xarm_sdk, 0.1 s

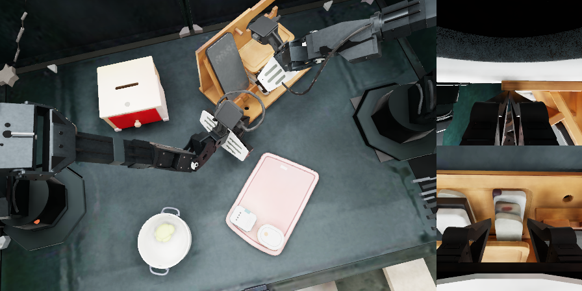R 178 -165 56, 36 22 -91, -52 85 0, 49. L 87 -84 23, 48 -78 -40, 85 53 -1, 0. Camera -181 22 665, 32 -3 -95, -22 -97 -5
right.set_servo_cartesian([178.1, -165.2, 56.5, -179.7, 24.9, -148.5])
right.set_gripper_position(751)
left.set_servo_cartesian([87.4, -84.0, 22.7, -178.8, 66.3, 122.9])
left.set_gripper_position(0)

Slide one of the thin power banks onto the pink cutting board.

right.set_servo_cartesian([180.0, -164.1, 57.7, -180.0, 25.1, -149.0])
left.set_servo_cartesian([87.9, -75.3, 0.4, -180.5, 63.8, 121.8])
